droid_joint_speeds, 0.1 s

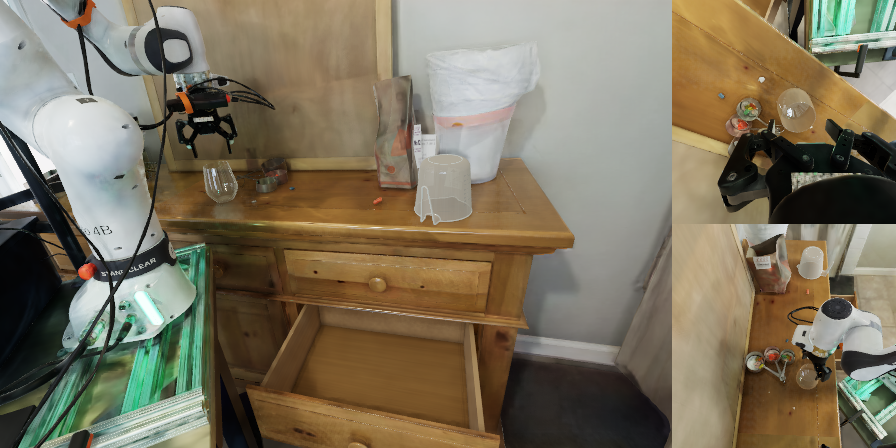R joints 31 -26 37 -155 26 137 -38, 156 371 138, -3 12 -99, -100 9 4, 87. Camera 207 -601 352, 25 85 -46, 94 -33 -10

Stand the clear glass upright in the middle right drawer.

[0.03, 0.01, -0.04, 0.00, -0.02, 0.00, 0.01, 0.00]
